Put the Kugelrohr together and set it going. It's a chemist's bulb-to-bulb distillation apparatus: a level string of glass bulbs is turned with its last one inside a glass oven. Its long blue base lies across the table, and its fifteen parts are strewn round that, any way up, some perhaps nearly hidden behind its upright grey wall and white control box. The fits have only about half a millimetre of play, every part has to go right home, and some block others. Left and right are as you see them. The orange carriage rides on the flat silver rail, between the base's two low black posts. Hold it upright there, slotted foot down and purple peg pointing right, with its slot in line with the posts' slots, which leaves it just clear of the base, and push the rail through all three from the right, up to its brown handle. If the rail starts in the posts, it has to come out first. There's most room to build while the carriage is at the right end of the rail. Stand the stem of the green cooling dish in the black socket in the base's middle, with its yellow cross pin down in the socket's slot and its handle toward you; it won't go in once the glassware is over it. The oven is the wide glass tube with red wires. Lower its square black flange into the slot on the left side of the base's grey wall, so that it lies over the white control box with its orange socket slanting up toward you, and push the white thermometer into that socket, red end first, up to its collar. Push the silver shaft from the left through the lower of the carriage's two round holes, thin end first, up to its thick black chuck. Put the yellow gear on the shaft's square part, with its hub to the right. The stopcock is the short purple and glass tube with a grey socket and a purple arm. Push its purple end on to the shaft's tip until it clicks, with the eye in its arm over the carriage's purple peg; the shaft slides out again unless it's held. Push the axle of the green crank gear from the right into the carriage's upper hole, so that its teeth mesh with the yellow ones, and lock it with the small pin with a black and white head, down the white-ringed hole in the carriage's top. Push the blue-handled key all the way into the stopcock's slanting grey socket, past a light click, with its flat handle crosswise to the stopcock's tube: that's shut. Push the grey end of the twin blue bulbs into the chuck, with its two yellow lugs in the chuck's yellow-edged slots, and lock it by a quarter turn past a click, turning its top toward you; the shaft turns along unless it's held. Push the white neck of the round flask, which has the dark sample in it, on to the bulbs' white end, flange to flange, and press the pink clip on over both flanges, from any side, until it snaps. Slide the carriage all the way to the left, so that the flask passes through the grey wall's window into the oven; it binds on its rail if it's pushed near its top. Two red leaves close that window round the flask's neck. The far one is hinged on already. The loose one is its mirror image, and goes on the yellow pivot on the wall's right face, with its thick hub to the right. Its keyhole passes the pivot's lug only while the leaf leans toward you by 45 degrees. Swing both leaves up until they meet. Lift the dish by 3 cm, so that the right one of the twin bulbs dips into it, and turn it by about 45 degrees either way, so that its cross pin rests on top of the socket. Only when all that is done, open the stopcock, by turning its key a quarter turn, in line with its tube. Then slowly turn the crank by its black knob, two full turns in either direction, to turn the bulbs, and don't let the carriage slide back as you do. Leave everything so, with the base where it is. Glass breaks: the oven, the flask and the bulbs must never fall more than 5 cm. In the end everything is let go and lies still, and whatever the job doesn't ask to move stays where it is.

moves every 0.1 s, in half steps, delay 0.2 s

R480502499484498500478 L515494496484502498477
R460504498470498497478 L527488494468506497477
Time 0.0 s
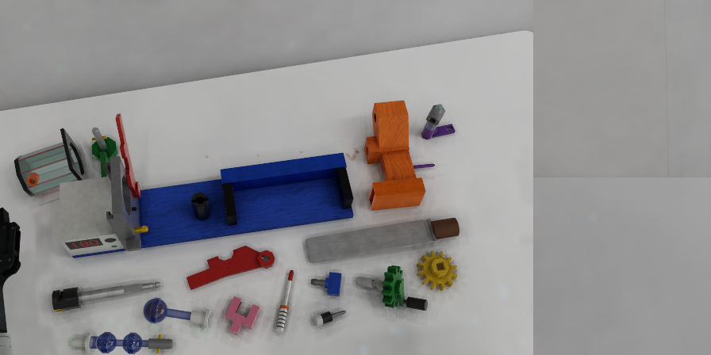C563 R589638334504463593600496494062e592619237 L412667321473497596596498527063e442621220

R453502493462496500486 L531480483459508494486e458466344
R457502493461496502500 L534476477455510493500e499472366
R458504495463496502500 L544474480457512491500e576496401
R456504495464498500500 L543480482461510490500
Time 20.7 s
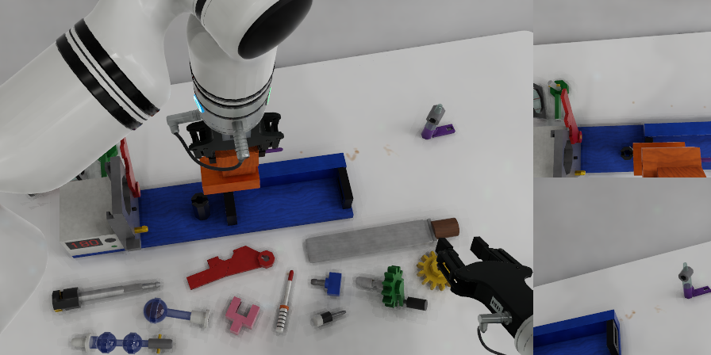C563 R555662309478558578596525509038e618602217 L493639327497597524599500514044e455572278

R493510505474524512500 L493500503
R493510503472524512500 L495500503
R491510503472524514500 L496500501
R493512503474524514500
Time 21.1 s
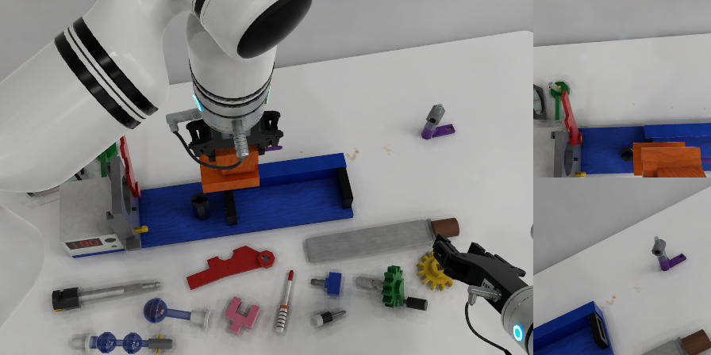C563 R555665310486572568593533486038e614607228 L493638328497597524599500514044e455572278

R493512505474524514500
R493516505474526512500
R493516507476528510500
R493518509478530511500
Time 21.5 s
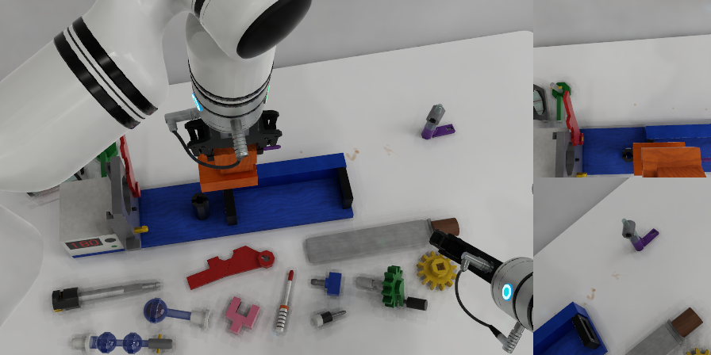C563 R555667311490582556585536462038e608611238 L492638328497597525599500514044e455572278

R492518513480530509500
R492520513482532509500
R490520515483534507500
R492520515483534507500e466496549
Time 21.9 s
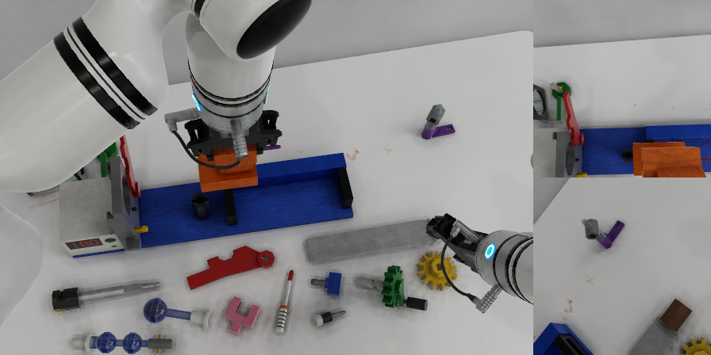C563 R555671314495589545571535439038e599614247 L492638328497597525599500514044e455572278

R490518515483532507500e476490551
R497518518485532506500
R497518518485534506500
R490518513485530508500
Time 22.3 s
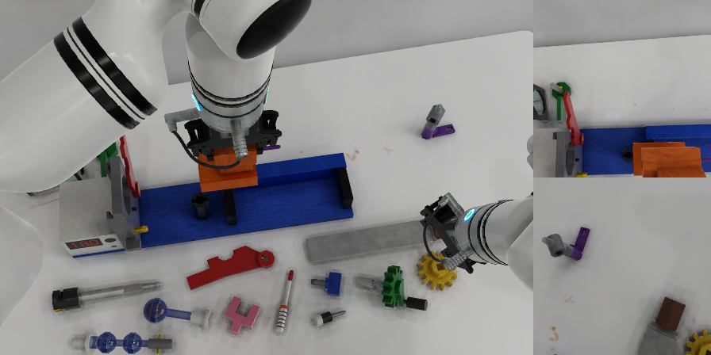C563 R554675317500594535551530419038e592614256 L492638328497597525599500514044e455572278

R492514511487524506500e488482539
R493512507489520504500e498480536
R501506508494510501500
R499506506493510503500
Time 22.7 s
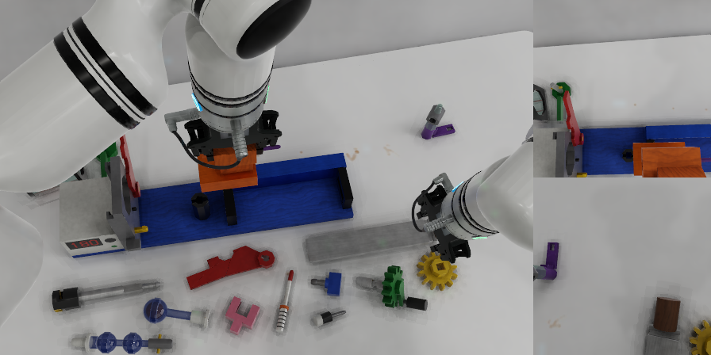C563 R553678320502597525531523408038e587612263 L492638328497597525599500514044e455572278

R499508508493516503500
R496508510493518503500
R493508507491516505500e496482526
R493506503495508503500e503486519
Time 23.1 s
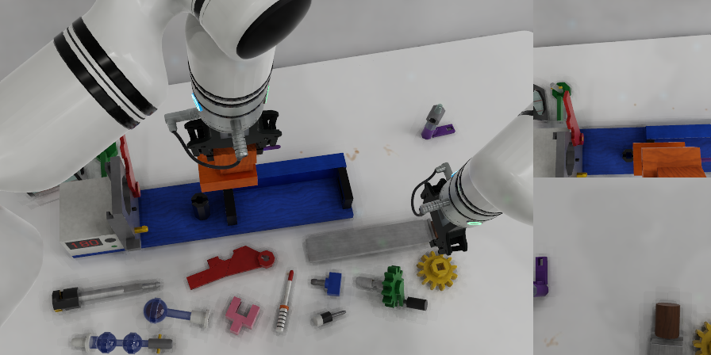C563 R554679322503598521521520404038e586610267 L492638328497597525599500514044e455572278

R501500504
hold
hold
hold
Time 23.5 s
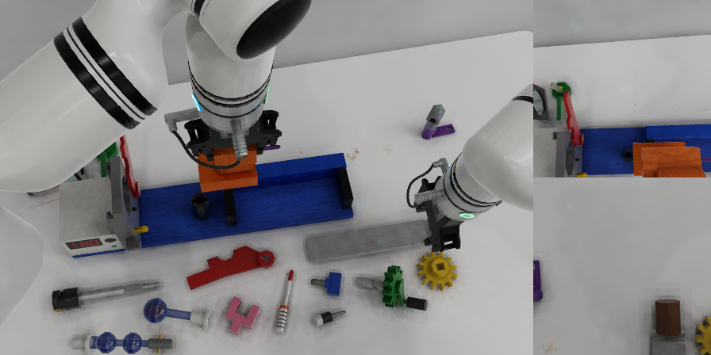C563 R553680323502598518516518403038e586608269 L492638328497597525599500514044e455572278

hold
R523514506
R545526511
R553528508
R534518505
R517522505
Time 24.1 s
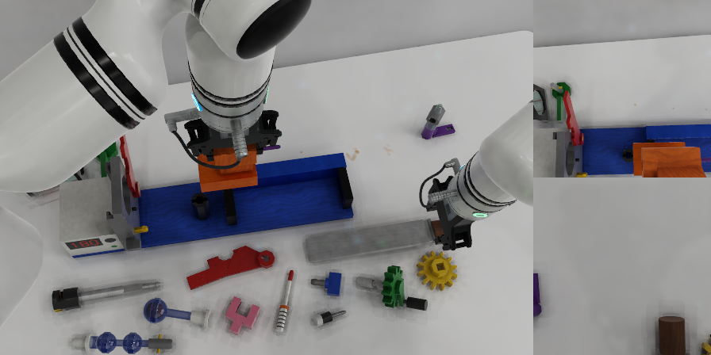C563 R558683324502598519516518403038e588608268 L492638328497597525599500514044e455572278

R509526505
R506526503498502500500
R502522500e503494507
R500518500e505494505
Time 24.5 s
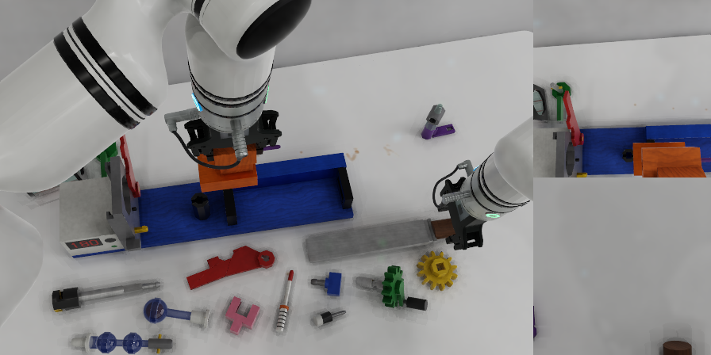C563 R562688326502598518515518403038e590608267 L492638328497597525599500514044e455572278

R504512503
R504512503
R502514502
R500516502
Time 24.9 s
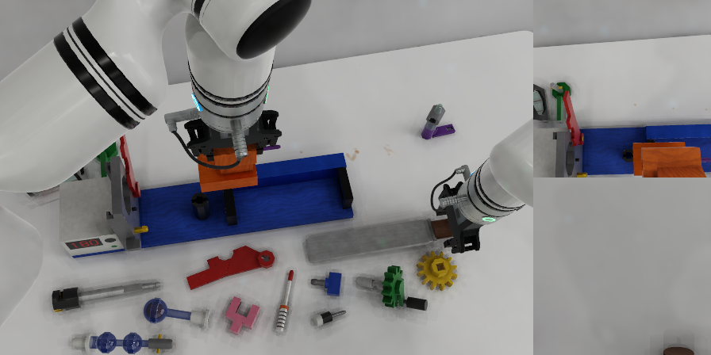C563 R562691326502598518514517403038e590608268 L492638328497597525599500514044e455572278

R496510499
R496504499500498500462
R498502500500498500462
R498502500500500500475
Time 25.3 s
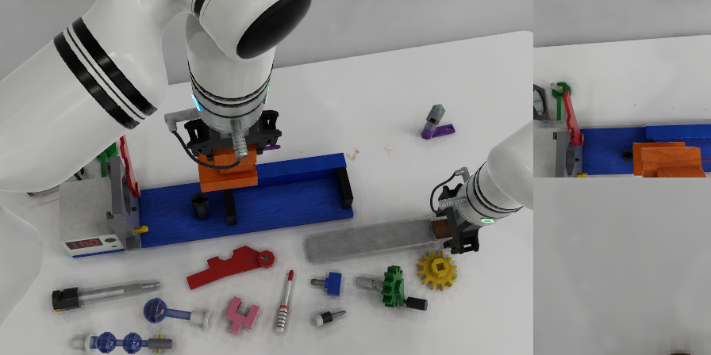C563 R563693326503598518514517403032e590608268 L492638328497597525599500514044e455572278

R498500498498500500475
R498500498498500500475
hold
hold
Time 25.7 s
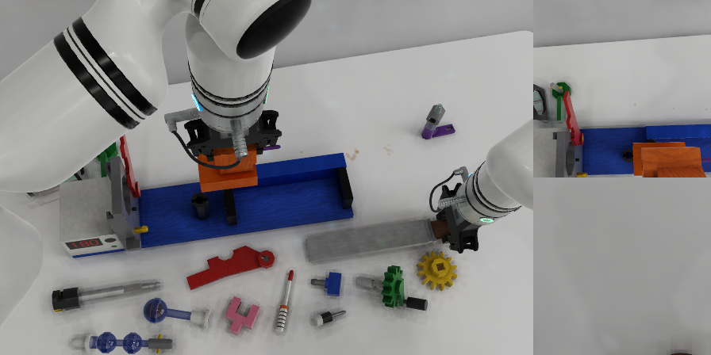C563 R563693327503598518515517403026e590608268 L492638328497597525599500514044e455572278

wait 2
R500474498
R500446500
R520438525504500503490
R542446543503502505490
R557468551501504504490
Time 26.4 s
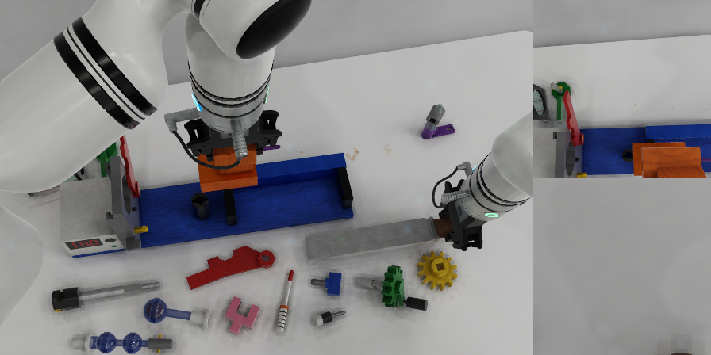C563 R563687326502599516515516402026e591606269 L492638328497597525599500514044e455572278

R556486555501504504490
R547494548502506502490
R545496548504504503490
R543498549503502505490
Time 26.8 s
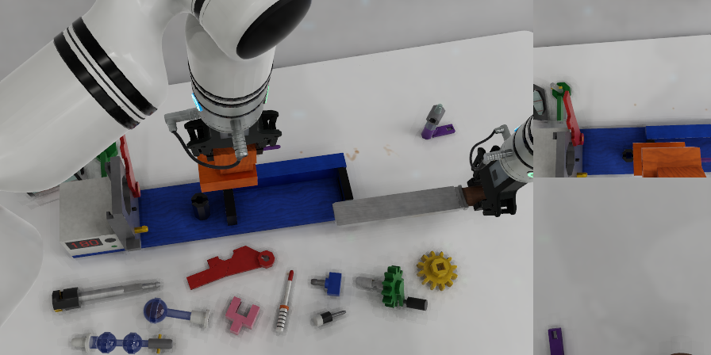C563 R571682334499599517514516402026e595602273 L492638328497597525599500514044e455572278

R543496547501504504490
R524494530
R505508521
R495522517502498498490
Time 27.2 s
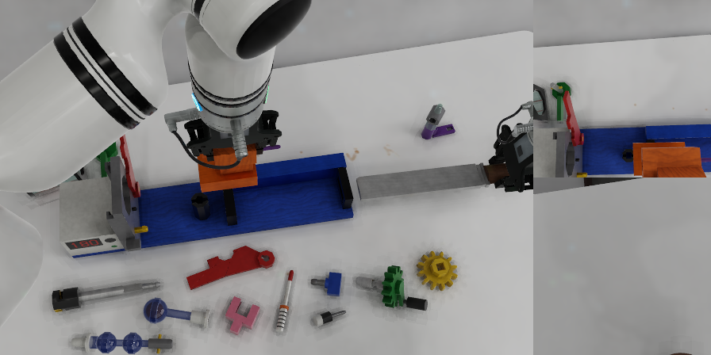C563 R581682343497599517511517402026e595596278 L492638328497597525599500514044e455572278

R492522515
R492518511
R496514512500498500490
R496512512
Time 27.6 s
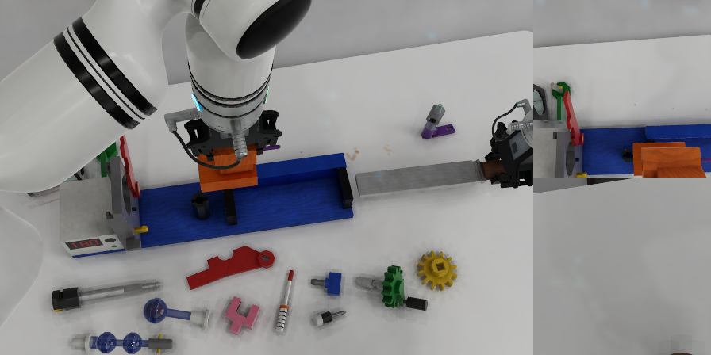C563 R580686346497598517512518402026e592595280 L492638328497597525599500514044e455572278

R494508511
R493510509500498498490
R495512509
R495506509
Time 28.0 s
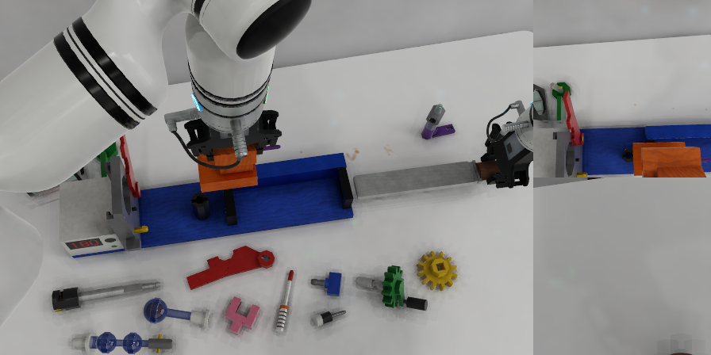C563 R580689347498599517513517402026e589594282 L492638328497597525599500514044e455572278

R497500506
R497498506
R497498506
R499498504
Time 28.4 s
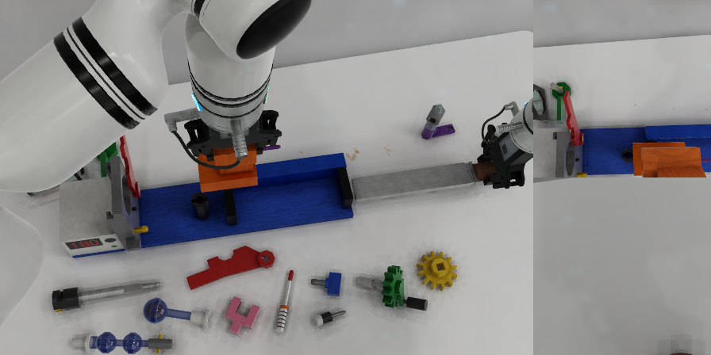C563 R580690347499599516514516402026e586593284 L492638328497597525599500514044e455572278

R499498504
R499498504
hold
hold
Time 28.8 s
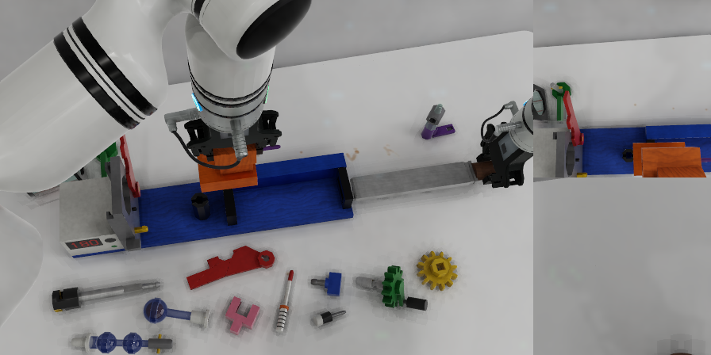C563 R579690348498599517514517402026e586593284 L492638328497597525599500514044e455572278

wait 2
R500496502499498504490
R500494502498494510490
R504494503501498506490
R506496503
hold
R505500497
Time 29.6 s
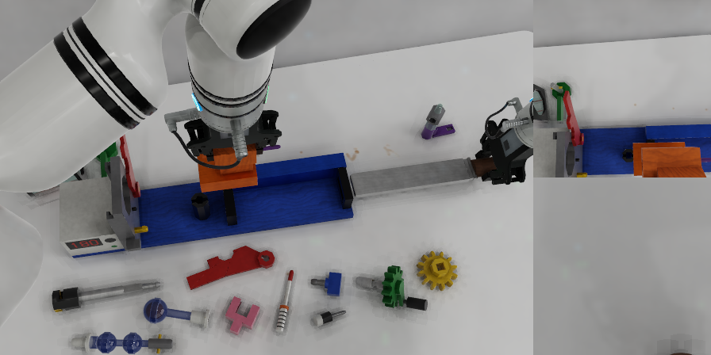C563 R579689348494598517515518403026e587592284 L492638328497597525599500514044e455572278

R505500497
R504500499
hold
hold
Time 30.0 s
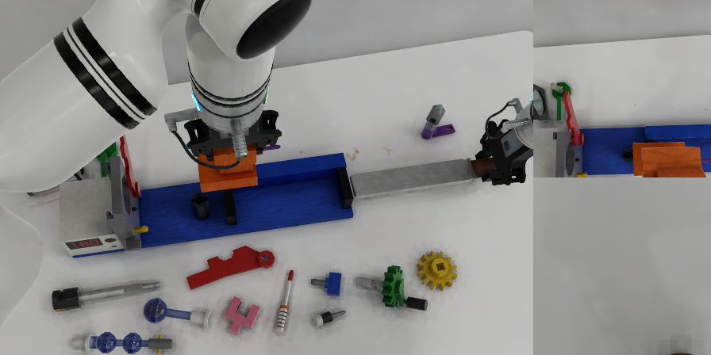C563 R579689348494598517515518403026e587592284 L492638328497597525599500514044e455572278

hold
hold
R496500499
R490500498
R484502498
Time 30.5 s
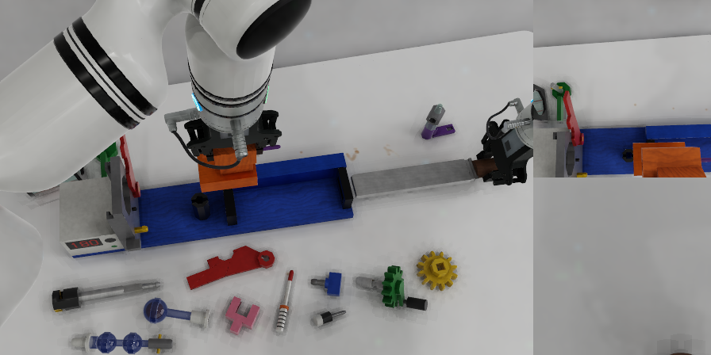C563 R579689348494598517515518403026e587592284 L492638328497597525599500514044e455572278

R483504493
R485502494
R483502495
R479504495
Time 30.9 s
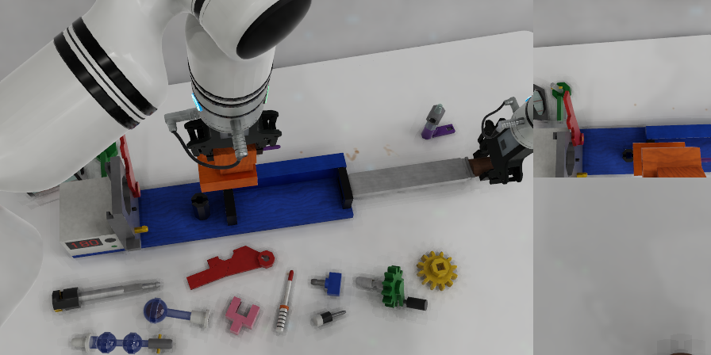C563 R578689348495598517515518403026e587593283 L492638328497597525599500514044e455572278

R477504494
R471502493
R467502493
R463502492
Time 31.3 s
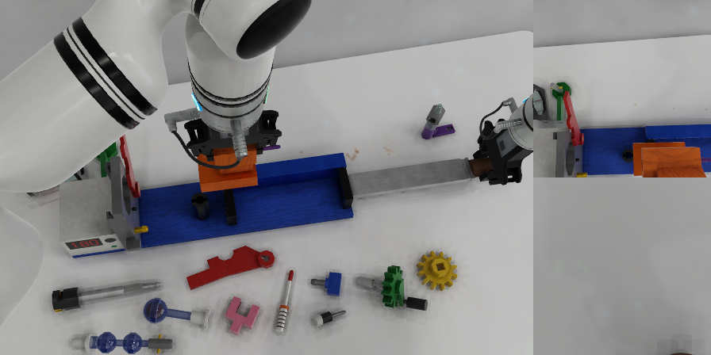C563 R578689348497598517515518403026e587593283 L492638328497597525599500514044e455572278

R457502491497498506490
R453504493497498506490
R500500500500500500490
R500500500500500500490
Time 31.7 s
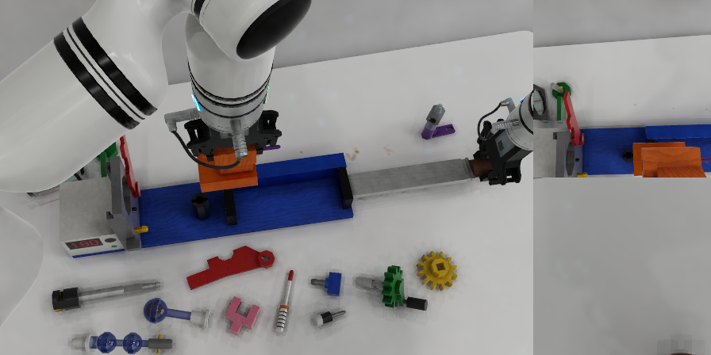C563 R578689348499598517515517403026e586593283 L492638328497597525599500514044e455572278

R494500499
R492500499
R490502498499500504490
R488502498499500508490
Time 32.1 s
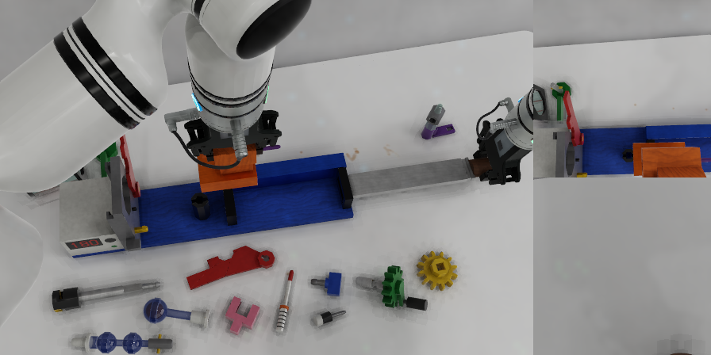C563 R578689348499599517516517403026e586593283 L492638328497597525599500514044e455572278

R484500498498500510490
R482500499498500510490
R482500499499500508490
R484498500
